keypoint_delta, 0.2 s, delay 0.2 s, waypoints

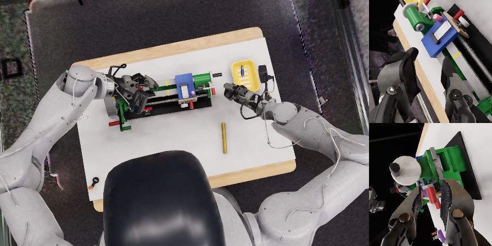R 158 1254 318, -74 41 54, 33 91 -24, 22. L -101 1148 284, 84 53 8, -32 62 -71, 24. Camera 1361, 0 99 15, 100 0 0

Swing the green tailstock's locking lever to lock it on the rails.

R497481491496534474510520489 L500500499498503496501497503
